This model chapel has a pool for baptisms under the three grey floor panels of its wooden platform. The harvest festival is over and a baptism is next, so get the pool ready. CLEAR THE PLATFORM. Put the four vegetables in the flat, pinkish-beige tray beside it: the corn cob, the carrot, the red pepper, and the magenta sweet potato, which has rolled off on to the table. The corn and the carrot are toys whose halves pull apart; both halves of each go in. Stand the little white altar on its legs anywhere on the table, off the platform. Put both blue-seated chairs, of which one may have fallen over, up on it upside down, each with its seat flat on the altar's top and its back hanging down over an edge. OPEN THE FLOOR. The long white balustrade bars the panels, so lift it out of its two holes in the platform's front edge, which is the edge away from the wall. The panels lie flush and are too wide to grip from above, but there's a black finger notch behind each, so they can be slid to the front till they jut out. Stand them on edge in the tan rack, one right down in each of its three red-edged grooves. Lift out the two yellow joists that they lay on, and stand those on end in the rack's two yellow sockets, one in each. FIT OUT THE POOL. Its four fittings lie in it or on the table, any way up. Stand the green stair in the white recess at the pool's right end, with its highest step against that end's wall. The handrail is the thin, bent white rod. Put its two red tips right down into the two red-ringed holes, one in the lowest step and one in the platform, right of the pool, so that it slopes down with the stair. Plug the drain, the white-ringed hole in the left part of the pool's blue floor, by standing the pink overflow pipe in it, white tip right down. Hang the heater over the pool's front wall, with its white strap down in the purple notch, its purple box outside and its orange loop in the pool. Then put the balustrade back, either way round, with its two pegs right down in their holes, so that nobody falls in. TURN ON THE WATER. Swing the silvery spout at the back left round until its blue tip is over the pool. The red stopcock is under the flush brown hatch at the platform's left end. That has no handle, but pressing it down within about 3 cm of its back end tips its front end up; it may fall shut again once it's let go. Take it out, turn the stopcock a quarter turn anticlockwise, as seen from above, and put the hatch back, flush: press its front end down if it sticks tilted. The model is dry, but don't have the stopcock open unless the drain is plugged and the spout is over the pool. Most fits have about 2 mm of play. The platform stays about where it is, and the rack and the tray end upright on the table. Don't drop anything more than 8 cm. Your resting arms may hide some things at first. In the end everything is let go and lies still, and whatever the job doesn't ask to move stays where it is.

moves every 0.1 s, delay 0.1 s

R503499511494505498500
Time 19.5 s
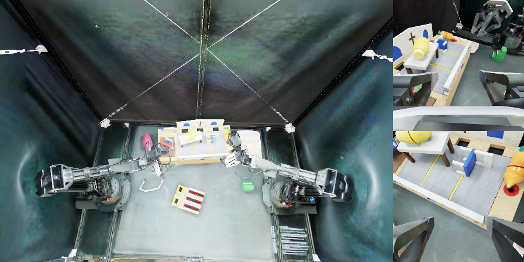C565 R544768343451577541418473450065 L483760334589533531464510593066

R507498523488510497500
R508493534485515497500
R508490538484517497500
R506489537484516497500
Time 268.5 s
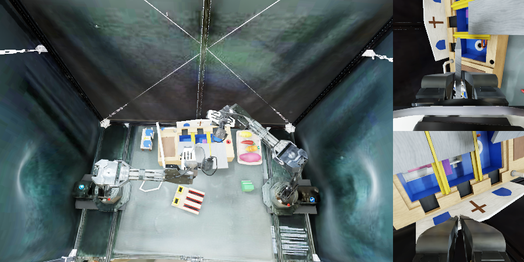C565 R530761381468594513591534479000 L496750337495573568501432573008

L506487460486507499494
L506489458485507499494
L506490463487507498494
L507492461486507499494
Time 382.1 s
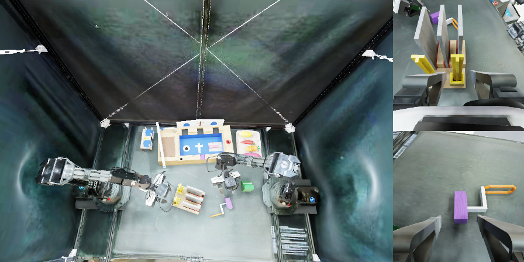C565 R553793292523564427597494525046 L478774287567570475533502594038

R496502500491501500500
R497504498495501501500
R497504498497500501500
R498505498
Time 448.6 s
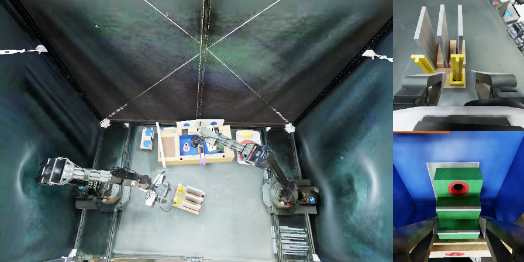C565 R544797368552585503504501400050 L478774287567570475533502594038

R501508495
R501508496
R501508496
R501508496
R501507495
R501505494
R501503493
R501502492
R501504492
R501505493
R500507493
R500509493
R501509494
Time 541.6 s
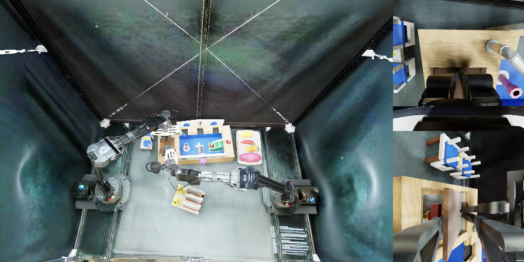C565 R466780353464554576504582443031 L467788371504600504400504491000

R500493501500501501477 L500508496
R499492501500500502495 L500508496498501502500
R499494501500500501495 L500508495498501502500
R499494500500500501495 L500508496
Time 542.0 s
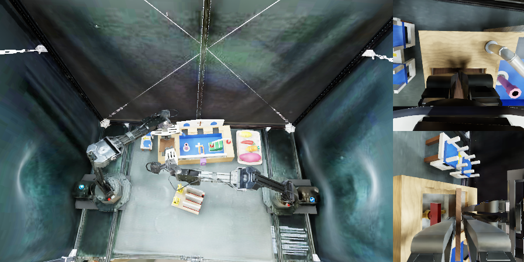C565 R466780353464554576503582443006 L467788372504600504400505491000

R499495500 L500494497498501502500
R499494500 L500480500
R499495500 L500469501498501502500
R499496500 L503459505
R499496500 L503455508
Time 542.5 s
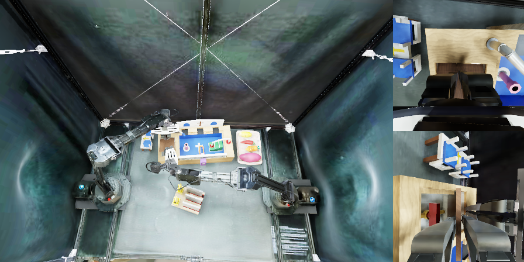C565 R466779354464554576504582443006 L466783371500600500400500491000

R499497499 L503453509
R499484499 L502464507502500497500
R499471499 L501476505502500497500
R500460494 L502485503502500498500
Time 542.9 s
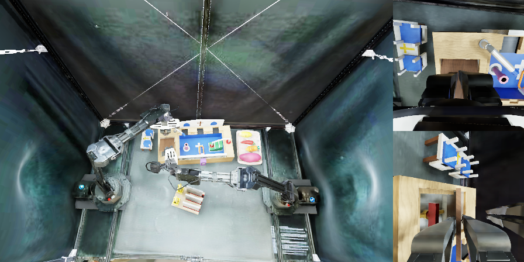C565 R466778354464554576504582443006 L466773373500600499400500492000

R500458489 L503487504502500497500
R500460482 L503488503502500497500
R500461475 L503489503502501498500
R505468465500497502495 L502489503503501498500
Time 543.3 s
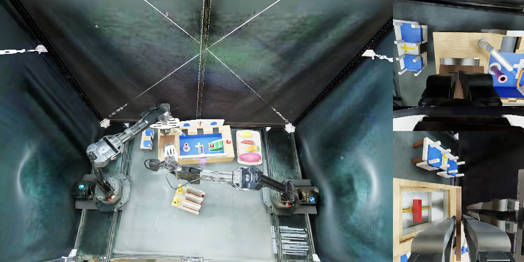C565 R467766352465554577503582443006 L466773373500600499400500491000

R511475459500495502495 L502489504503501498500
R515483462500495501495 L502490503502500498500
R517489463500494500495 L502490503502500498500
R520493463500494499495 L502490503502500498500
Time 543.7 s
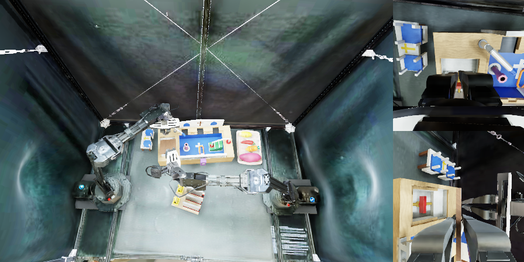C565 R471756341461554575504582443006 L466772373500600499400500492000

R521493463500494500495 L503490503502500498500
R521494460501493500495 L503490503502500498500
R521496460501493499495 L503490503502501498500
R520496461500493499495 L503491503502500498500
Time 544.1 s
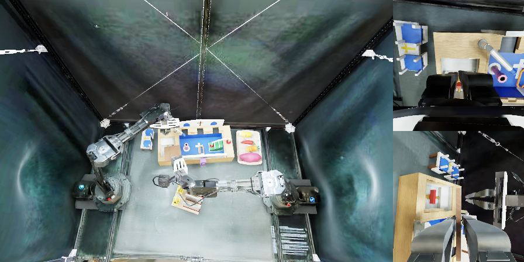C565 R479752330456553572507582444006 L466772373500600499400500492000

R521496461500494499495 L502491503502500498500
R522497461500494499495 L502491503502500498500
R522497462501494499495 L502491503502500498500
R520499465501494499495 L502491502502500498500
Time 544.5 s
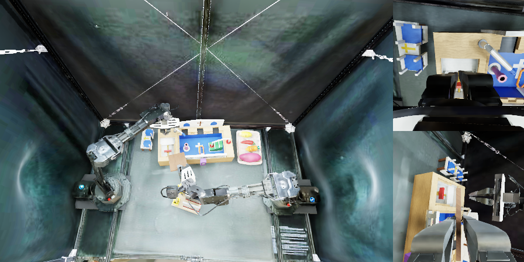C565 R486749318451553569511582444006 L466772373500600499400500492000

R517501470501495499495 L502491502502501498500
R514503475500496498495 L502491503502501498500
R511504479501497498495 L502491502502500498500
R509505483501497498495 L502491502502500498500
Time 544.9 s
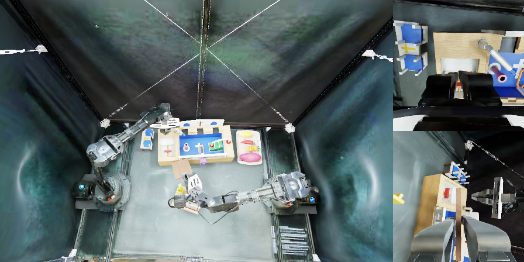C565 R492746309447553567513582445006 L466772373500600499400500492000

R507505484501497499495 L502491503502500498500
R506506487 L502491502502500498500
R503510490 L502491502502500498500
R501514494 L502491503502500498500
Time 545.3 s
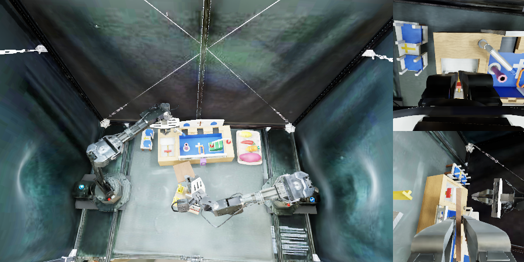C565 R494745306446553566514583445006 L466772373500600499400500492000

R500517495 L502491503502500498500
R500517496 L502491502502500498500
R500516495 L502491502502500498500
R499514495 L502491502502500498500
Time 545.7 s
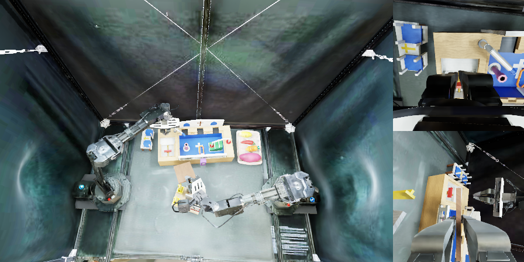C565 R495747305446552566514583445006 L466772373500600499400500492000

R499512494 L502491502502501498500
R499511494 L502491503502500498500
R499511495 L502492502
R499512495 L502492502
R499511495 L502492502
R499511495 L502492502
R499511495 L502492502
R499512495 L502493502
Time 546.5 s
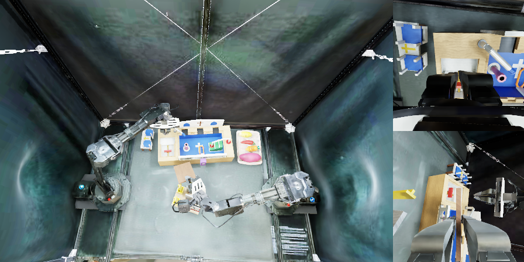C565 R495747305446552566514583445006 L466771373501600500400501492000

R499511494 L502495502
R499511495 L501498501
R499511497
R499511497
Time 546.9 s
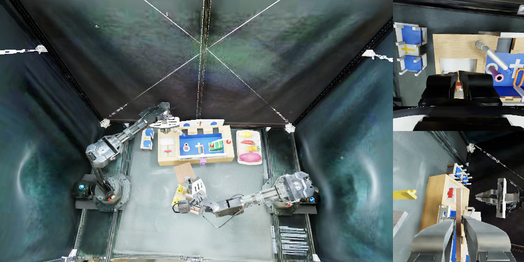C565 R495747305446552566514583446006 L467770373502600501400502492000

R499511497
R499511497
R499510497
R499509497
R498509496
R498509496
R499509497
R499509497
R499509497
R499509498
R499509497
R499507498
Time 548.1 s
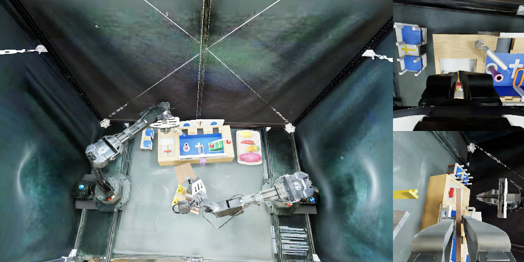C565 R495748305446552566514583446006 L467770373502600501400502492000

R499506499
R499506499
R499506499
R499506499
R499506499
R499505499
R500503499
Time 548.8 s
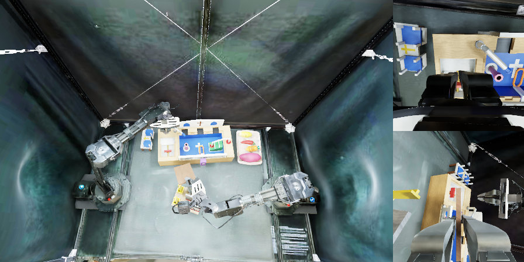C565 R495749304446553566515583446006 L467770373502600501400502492000

R500502499
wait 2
L500502497500508500514
L500502493500516500507
L500503490501520500506
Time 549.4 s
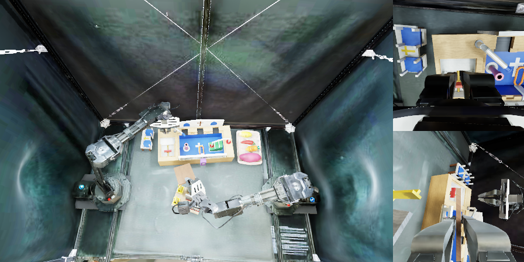C565 R495749304446553566515583446006 L467770373502600501400502497006

L501504487501522500500
L502505486500523501500
L502506487500523501500
L502506486500522501506
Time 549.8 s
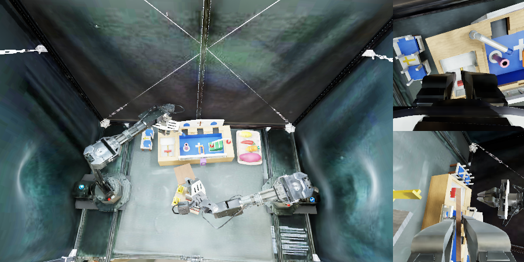C565 R495750304446553566515583446006 L467770371503600501403503524007

L502506486500522501506
L501506486500522501507
L501506487500522501505
L501506487500523501506
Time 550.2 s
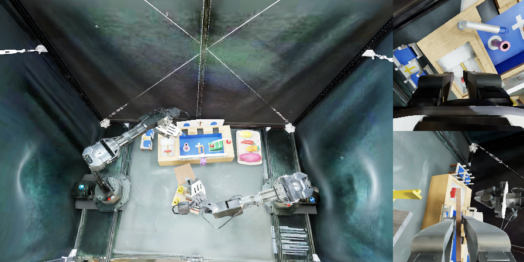C565 R495750304446553566516583446006 L468771368503600500413503549015

L502505487500523501500
L502505486500522500506
L502506486500522500500
L501506486500522501506
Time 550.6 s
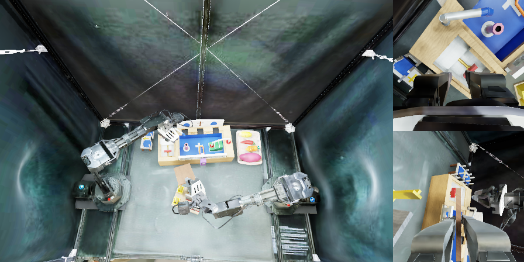C565 R495750304446553566515583446006 L468772364503600499429503571021

L502506486500522501500
L501506486500523501505
L501506486500523500500
L501506487500522500506
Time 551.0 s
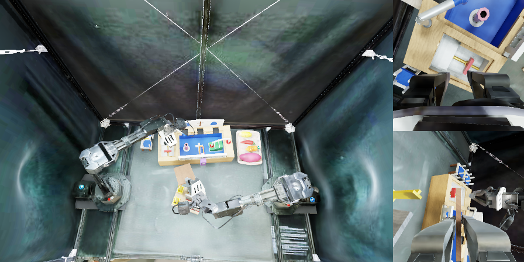C565 R495750304446553566515583446006 L469773361502600499451502587028

L501506486500522501505
L502507486500522501506
L502507486500523501500
L501516488500518501500
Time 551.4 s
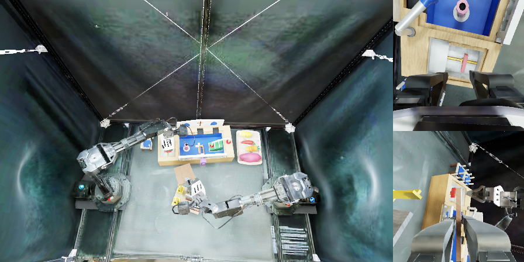C565 R495750304446553566515583446006 L469774357502600498476502597034

L500524489499514501500
L500529492499508500500
L500528494499504501500
L500526495
